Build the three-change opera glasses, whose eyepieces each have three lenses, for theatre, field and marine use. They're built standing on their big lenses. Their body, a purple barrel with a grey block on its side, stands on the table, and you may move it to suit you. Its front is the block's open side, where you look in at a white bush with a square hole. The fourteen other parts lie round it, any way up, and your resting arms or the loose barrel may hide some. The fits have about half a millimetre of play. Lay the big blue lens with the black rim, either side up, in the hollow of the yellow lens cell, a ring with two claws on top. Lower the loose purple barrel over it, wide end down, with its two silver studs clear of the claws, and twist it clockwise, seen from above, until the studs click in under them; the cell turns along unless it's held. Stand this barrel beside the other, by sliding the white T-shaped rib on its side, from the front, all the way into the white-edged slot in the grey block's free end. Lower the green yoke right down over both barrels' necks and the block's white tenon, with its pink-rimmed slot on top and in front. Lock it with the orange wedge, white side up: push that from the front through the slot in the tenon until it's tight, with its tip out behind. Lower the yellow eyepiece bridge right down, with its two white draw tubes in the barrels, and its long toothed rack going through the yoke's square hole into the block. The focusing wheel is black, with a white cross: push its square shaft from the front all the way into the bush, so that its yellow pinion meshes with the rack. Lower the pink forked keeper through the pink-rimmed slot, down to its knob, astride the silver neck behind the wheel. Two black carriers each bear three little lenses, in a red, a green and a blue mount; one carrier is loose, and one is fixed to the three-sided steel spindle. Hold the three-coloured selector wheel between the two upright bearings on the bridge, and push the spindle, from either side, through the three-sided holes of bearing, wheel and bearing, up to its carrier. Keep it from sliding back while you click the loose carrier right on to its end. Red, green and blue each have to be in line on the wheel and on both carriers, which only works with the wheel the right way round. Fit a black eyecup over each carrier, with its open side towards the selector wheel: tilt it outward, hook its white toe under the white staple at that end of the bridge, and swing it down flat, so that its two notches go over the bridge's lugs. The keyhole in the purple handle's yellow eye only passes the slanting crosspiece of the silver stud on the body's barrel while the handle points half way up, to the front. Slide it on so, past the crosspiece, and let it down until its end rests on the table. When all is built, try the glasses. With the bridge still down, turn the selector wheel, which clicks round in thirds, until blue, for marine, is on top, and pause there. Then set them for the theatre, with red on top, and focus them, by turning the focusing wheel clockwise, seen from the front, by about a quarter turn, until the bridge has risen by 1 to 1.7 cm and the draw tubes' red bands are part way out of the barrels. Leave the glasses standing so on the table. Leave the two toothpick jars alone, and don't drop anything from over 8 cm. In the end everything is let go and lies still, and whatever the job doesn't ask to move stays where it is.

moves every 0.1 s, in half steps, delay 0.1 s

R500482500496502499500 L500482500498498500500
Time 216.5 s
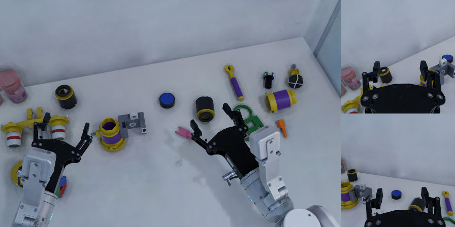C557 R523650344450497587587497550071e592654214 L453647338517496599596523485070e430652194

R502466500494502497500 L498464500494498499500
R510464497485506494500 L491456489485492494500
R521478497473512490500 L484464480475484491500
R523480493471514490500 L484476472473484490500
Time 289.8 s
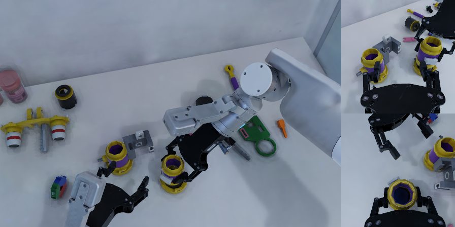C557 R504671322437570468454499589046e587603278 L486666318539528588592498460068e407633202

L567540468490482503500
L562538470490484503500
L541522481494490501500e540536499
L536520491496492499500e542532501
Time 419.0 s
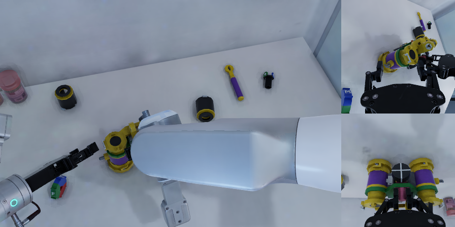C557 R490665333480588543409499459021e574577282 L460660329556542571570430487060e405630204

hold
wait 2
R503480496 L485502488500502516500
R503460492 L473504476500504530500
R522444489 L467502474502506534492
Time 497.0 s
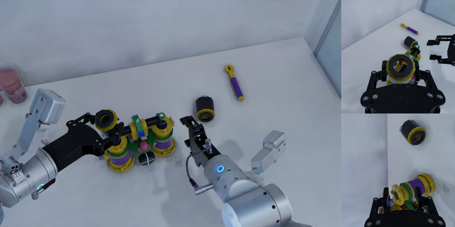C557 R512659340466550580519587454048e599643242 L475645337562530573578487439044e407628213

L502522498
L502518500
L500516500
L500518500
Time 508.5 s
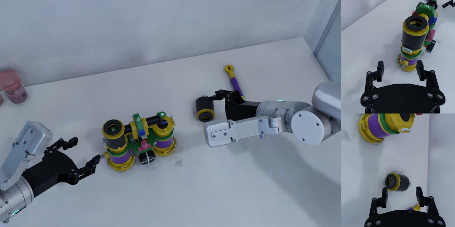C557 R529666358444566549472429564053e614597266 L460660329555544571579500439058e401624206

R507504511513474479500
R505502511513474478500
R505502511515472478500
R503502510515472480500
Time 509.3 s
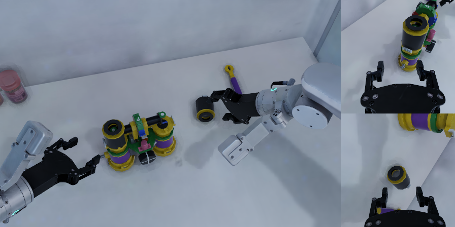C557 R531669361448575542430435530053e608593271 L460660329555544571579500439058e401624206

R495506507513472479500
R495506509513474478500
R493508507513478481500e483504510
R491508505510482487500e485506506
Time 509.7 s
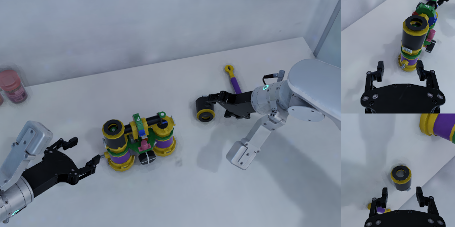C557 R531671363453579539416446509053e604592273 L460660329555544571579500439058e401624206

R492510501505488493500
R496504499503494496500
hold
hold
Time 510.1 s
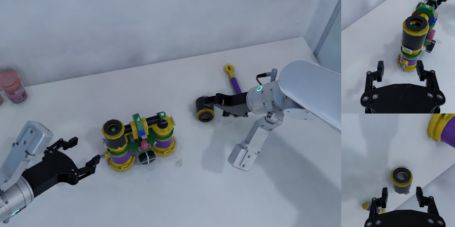C557 R530672363453580539414448503053e602593274 L460660329555544571579500439058e401624206

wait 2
R494512503
R487522506
R485526504
R487522504
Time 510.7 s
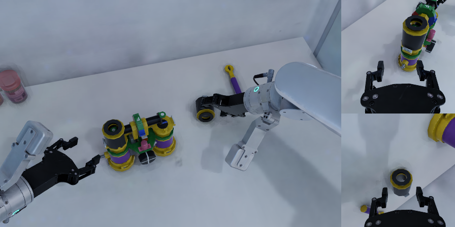C557 R528676364453579539415448503053e600594275 L460660329555544571579500439058e401624206

R489520505
R492516503
R494514501
R494512501
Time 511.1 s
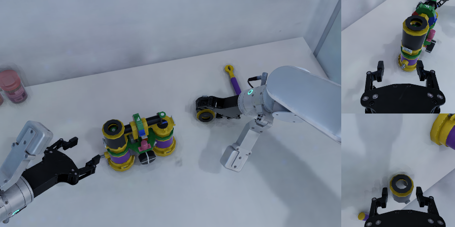C557 R526678364453579539414448503053e597596276 L460660329555544571579500439058e401624206

R494512501
R494510501
R496510501
R496506501500500500460
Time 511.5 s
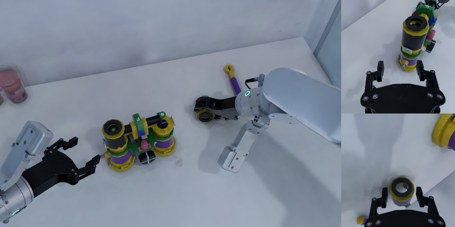C557 R525680365453579539415448503053e596596276 L460660329555544571579500439058e401624206

R498504500500500500460
R500502500500500500460
R500502500498502500460
R500502500498502500460
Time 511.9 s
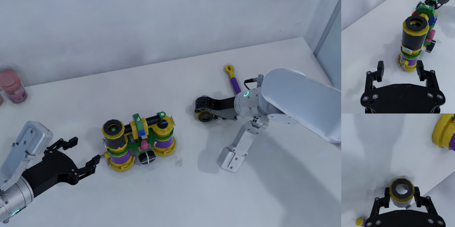C557 R525680365453579539415448503044e596597276 L460660329555544571579500439058e401624206

hold
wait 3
R500482500496502501490
R500462500493504505490
R497448504484510512490
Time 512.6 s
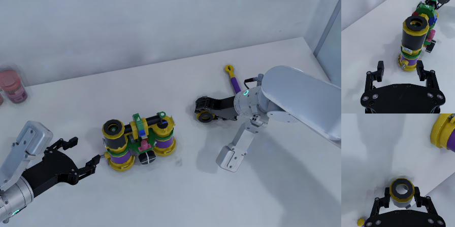C557 R525678364453580536415447506044e596596277 L460660329555544571579500439058e401624206

R499446504476516517490
R499446506476518517490
R494448503475516519490
R492448501475516519490
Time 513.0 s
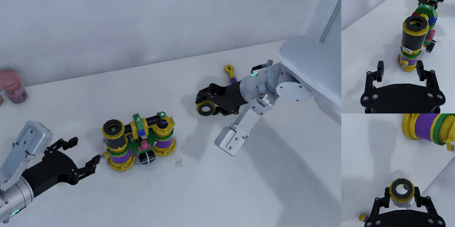C557 R524668363446580526425440527044e595594277 L460660329555544571579500439058e401624206

R494448501474518517490
R492448501473518519490
R492448501475518519490
R492452499473516519490
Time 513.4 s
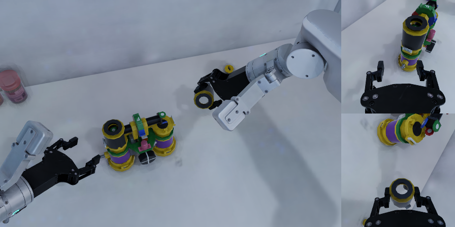C557 R522659362438577517438439549044e593593278 L460660329555544571579500439058e401624206

R492450499473516519490
R492450501473518519490
R490450499473518519490
R488452496473518519490
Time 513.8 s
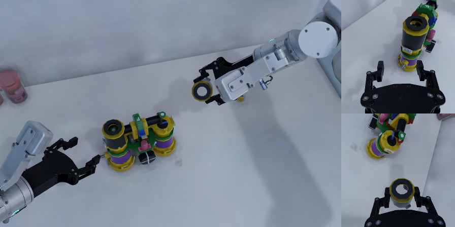C557 R520649360430571509453445569044e591593279 L460660329555544571579500439058e401624206

R488452496473518519490
R489454494473518519490
R487456492473516519490
R483460488473516519490
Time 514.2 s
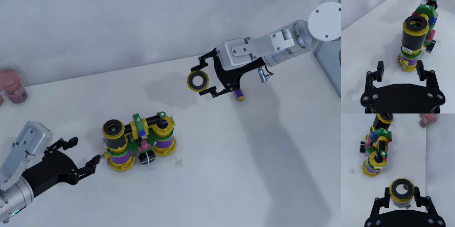C557 R517640358421562504470455584044e591593279 L460660329555544571579500439058e401624206

R482462486471518518490
R477474479471516518490
R473484474474516517490
R469494472472518516490
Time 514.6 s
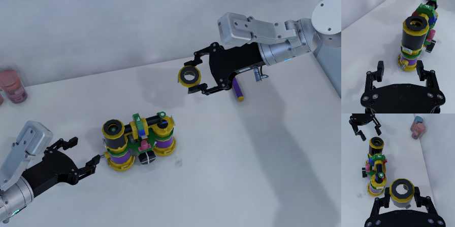C557 R510634353414550503488474596044e595596277 L460660329555544571579500439058e401624206

R469498472471516518490
R469502472473516519490
R469502472473518519490e528516484
R484502480483510510490e517506490
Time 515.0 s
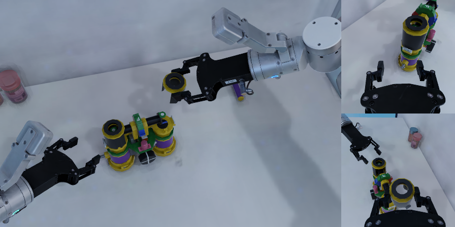C557 R503633348408539505502493600044e600600274 L460660329555544571579500439058e401624206

R494516487485506506490
R489516491482510512490
R489520489483512510490
R495512493491506505490
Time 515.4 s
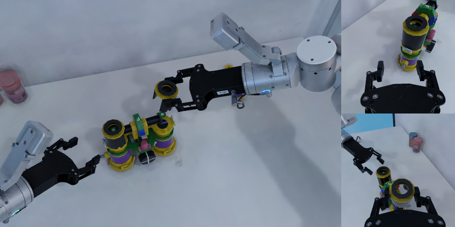C557 R501636346406534506508503600044e602602273 L460660329555544571579500439058e401624206

R500510498494504503490
R502510502493504505490
R502514502493504505490
R500514502493506505490
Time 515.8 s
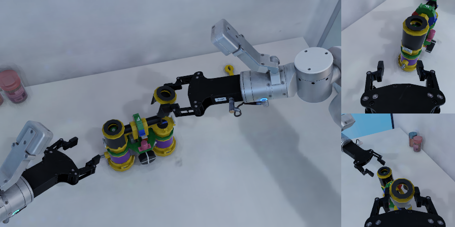C557 R501639346405531507511509599044e602605272 L460660329555544571579500439058e401624206

R498514500493506505490
R500512498496504503490
R502504500
hold
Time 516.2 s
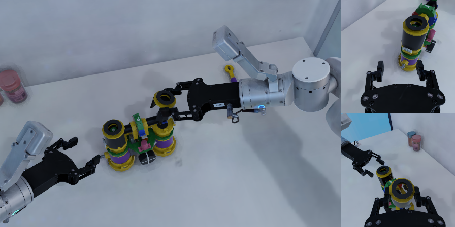C557 R501641345405530508512512599044e602607271 L460660329555544571579500439058e401624206

R501496504
R501496504
R501496504
R502498502
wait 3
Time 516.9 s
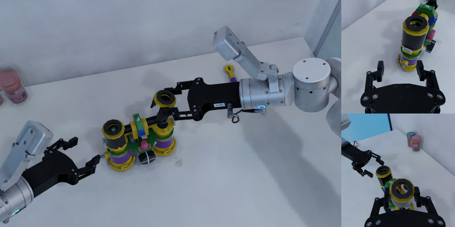C557 R501641345405529509513512598044e603607271 L460660329555544571579500439058e401624206

hold
R500506500
R500512500500504500490
R500524500
R499530496
R500526498
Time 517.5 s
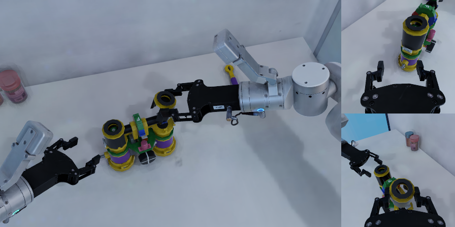C557 R501644346405529511515512598044e603608270 L460660329555544571579500439058e401624206

R497524496
R497522496
R497522496
R499520496
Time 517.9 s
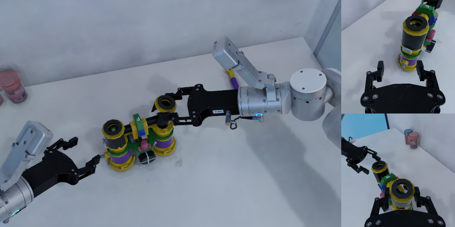C557 R501648346405529511515512598044e602609270 L460660329555544571579500439058e401624206

R499516496
R497516496
R497516496
R497514496
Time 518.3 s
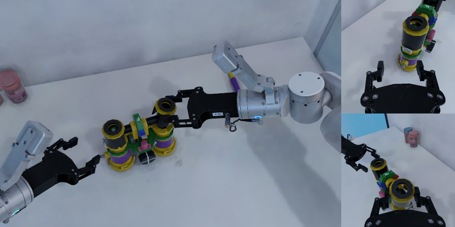C557 R501649346405529511515512598044e601610270 L460660329555544571579500439058e401624206

R499508496
R499506496
R499506496
R499506496
R499506496
R498506498
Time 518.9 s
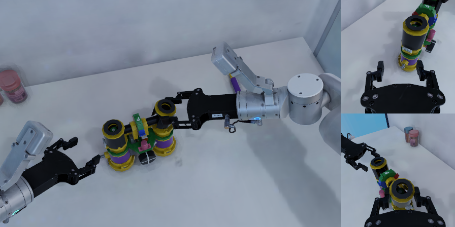C557 R501650346405529511515512598044e601610270 L460660329555544571579500439058e401624206

hold
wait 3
R500502498
R500504498
R502504500
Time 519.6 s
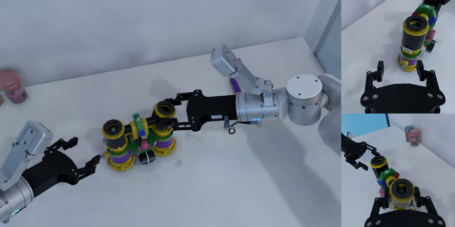C557 R501651345405529511515512598044e601610270 L460660329555544571579500439058e401624206

R504502503
R504502503
R504502503
R504500503
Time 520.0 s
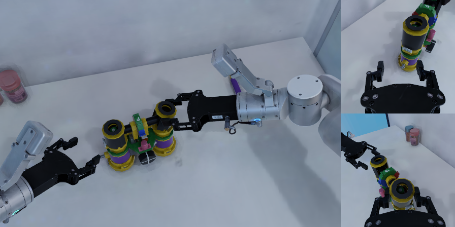C557 R501651346405529510514512598044e601610270 L460660329555544571579500439058e401624206

R504500501
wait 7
R500500500503502490490
R496500499506502483490
R496500497508500483490
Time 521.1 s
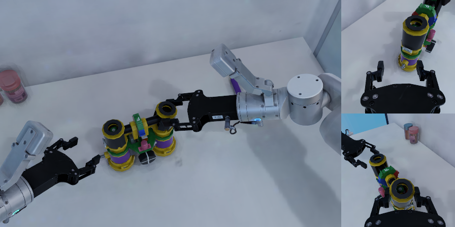C557 R501652345407536512516508598044e602609270 L460660329555544571579500439058e401624206

R494500497508498485490
R494500497506500485490
R494500499506500485490
R496502497506500485490
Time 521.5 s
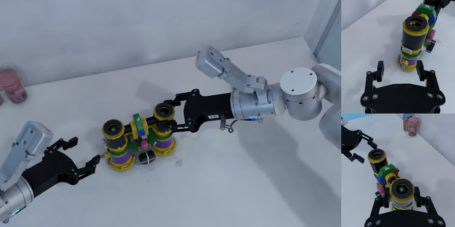C557 R500652345412546514516502599044e603606271 L460660329555544571579500439058e401624206

R496502499506500487490
R496500499505500491490
R498502500503500494490
R498502500503500496490
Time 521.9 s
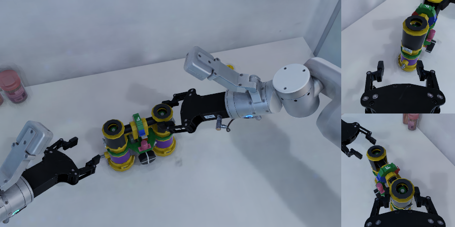C557 R500652345415550515516498599044e603604271 L460660329555544571579500439058e401624206

R500502500501500496490
hold
hold
hold
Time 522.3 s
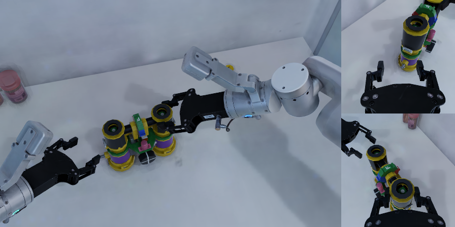C557 R500652345415551515516498599044e603603272 L460660329555544571579500439058e401624206

hold
R500502500500500498516
R500502500500500498516
R500502500500500500513
R498496500
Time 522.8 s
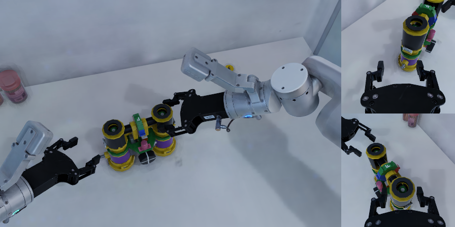C557 R500653345416552515516497599057e603603272 L460660329555544571579500439058e401624206

R498496500
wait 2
R508480499 L505496493511504509500
R519462496 L510492485521510521500
R539452507498510500500 L513494479523512525493
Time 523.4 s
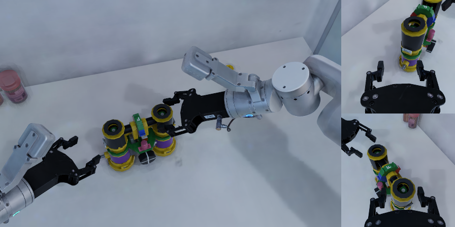C557 R502648344416552516518498598057e606602270 L462659328554542573575514436057e400623204

R550452517496522499500 L513492479523512525493
R556480534496530497495 L513492478523512525489
R557504542497532496495 L513492479521510523493
R537514525497520496500 L508498487512506514500
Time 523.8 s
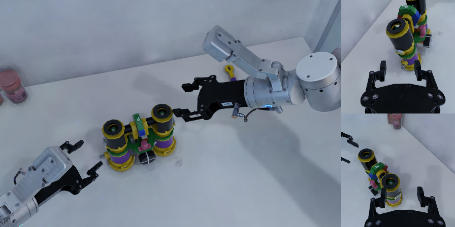C557 R512645351422554531537500593054e611600267 L464657324553539575566537435046e398621201

R531518526497520496493 L508496485512508514492
R539526539495528495494 L510492483519510521493
R531520526496518497500 L508496487512506514495
R531522528496520497493 L508496487512506514493
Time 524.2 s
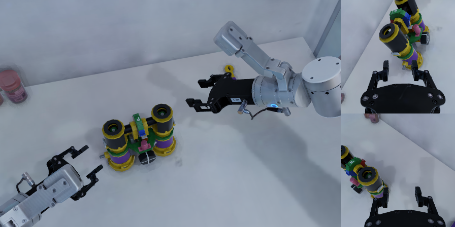C557 R518649356428557539549502587048e612601266 L465656322553538576559549435039e397619200

R543528544495530495493 L508492485521510523493
R531522528494520497500 L510496487514508514500
R525522525496520497493e494520497 L510496485512506514492
R537528541495530495494e490524499 L510492483519510521493
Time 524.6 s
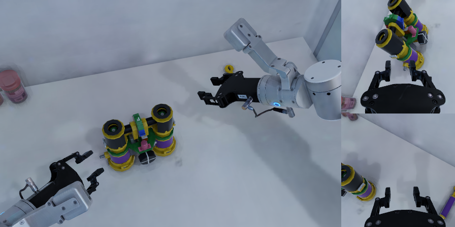C557 R526654365439560552566502575039e612603266 L467654319552534578546566440029e396618198

R525524525494520497500 L510494485512508514500
R525522525496520497493 L506496487512506514500
R535528539496528497493 L508492485519510521500
R525524525496520497495 L508496487512506514500
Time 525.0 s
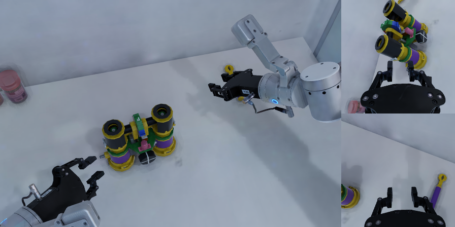C557 R533659372451563560578503562031e609606267 L469653316553532579534577446026e395617196

R525524527494520497500 L508494487514506514500
R535528541494528497500 L510490485521510521500
R525522527496520497500 L508496487512506514500
R521526525496520497500 L508496487512506514500
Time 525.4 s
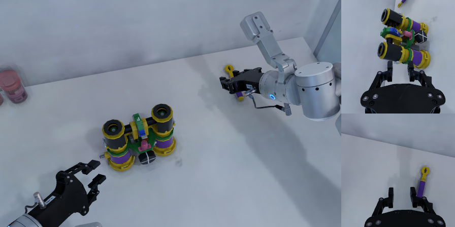C557 R538663378461566564586503550031e606609268 L470652314553530579523585453026e394615195

R533532541495530495500 L510492483519510521500
R521526527494520497500 L510494487512508514500
R513528524496518497500 L510494487514508514500
R524538535494528497500 L510490483521510521500
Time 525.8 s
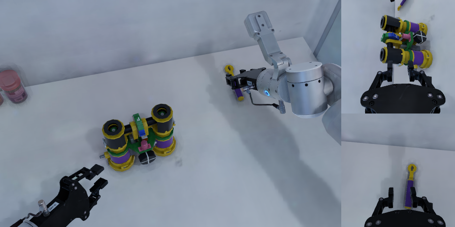C557 R545669386477569569595501531031e599611271 L472651311554526580506593465026e394614194

R511530522496518499500 L508494487512506514500
R500524514498510500500 L508494489512506514500
R502530518498512498500 L510490485521510521500
R498522512498508498500 L513490479523512525500
